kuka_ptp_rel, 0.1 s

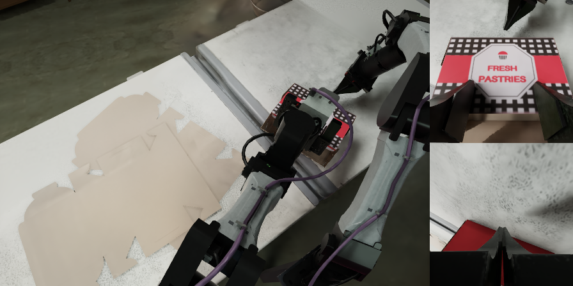R joints -55 141 122 -65 -23 17, 332 -567 46, 38 15 -91, -86 -31 -41, 0. L joints -64 141 102 26 6 1, 279 -393 108, 33 -92 -21, -94 -34 0, 78. Camera 99 -1 685, 39 -25 -89, -54 -84 0

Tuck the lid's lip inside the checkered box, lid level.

L: GRIP(77.8)
